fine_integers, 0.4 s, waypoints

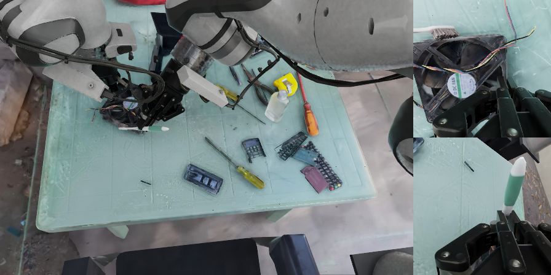R 410 79 88, -52 63 -58, 2 69 73, 11. L 534 166 42, 0 1 -100, 55 83 1, 7. Camera 80 14 704, 42 -11 -90, -12 -99 7
40992,7929,8811,2677,-24028,-10442,1103,53383,16605,4199,-9016,-30062,-137,744

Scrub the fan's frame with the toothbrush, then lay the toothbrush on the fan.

40197,5289,8675,2788,-23941,-10356,0,53390,16548,4139,-8989,-30108,-98,20
